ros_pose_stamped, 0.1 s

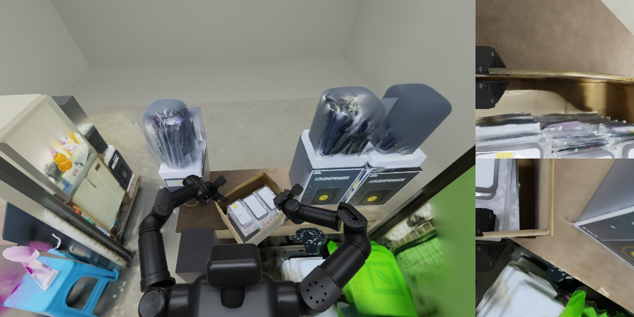R 461 -312 194, 16 -22 -96, -83 -56 -1, 7. L 589 61 162, 23 -36 -91, -83 -55 1, 6. Camera -73 -33 1329, 66 0 -75, -3 -100 -3
right_pose: {position: {x: 0.4613, y: -0.3122, z: 0.1935}, orientation: {x: 0.874, y: -0.466, z: 0.123, w: 0.062}}
right_gripper: {position: 0.0067}
left_pose: {position: {x: 0.5891, y: 0.0605, z: 0.1620}, orientation: {x: 0.861, y: -0.460, z: 0.188, w: 0.108}}
left_gripper: {position: 0.0065}

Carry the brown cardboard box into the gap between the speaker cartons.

right_pose: {position: {x: 0.4603, y: -0.3132, z: 0.1887}, orientation: {x: 0.874, y: -0.466, z: 0.122, w: 0.064}}
right_gripper: {position: 0.0000}
left_pose: {position: {x: 0.5893, y: 0.0627, z: 0.1582}, orientation: {x: 0.862, y: -0.458, z: 0.187, w: 0.106}}
left_gripper: {position: 0.0000}
